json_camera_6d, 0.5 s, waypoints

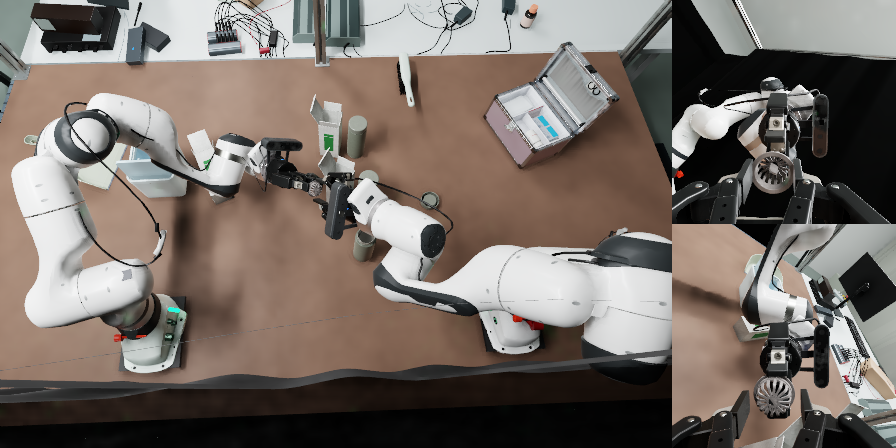R -42 -85 1008, -66 -34 67, 16 -93 -32, 51. L -60 -95 1027, 65 34 -68, -74 11 -66, 41. Camera 1226, 1 -38 -93
{"right": {"position": [-0.042, -0.085, 1.008], "rotation": [-0.737, 0.107, -0.667, 0.156, -0.934, -0.323], "gripper": 0.051}, "left": {"position": [-0.060, -0.095, 1.027], "rotation": [0.152, -0.935, -0.320, -0.740, 0.107, -0.664], "gripper": 0.041}}

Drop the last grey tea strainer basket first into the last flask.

{"right": {"position": [0.038, -0.105, 1.039], "rotation": [-0.779, -0.223, -0.586, 0.291, -0.956, -0.023], "gripper": 0.085}, "left": {"position": [-0.090, -0.107, 0.999], "rotation": [0.345, -0.813, -0.470, -0.576, 0.212, -0.790], "gripper": 0.001}}
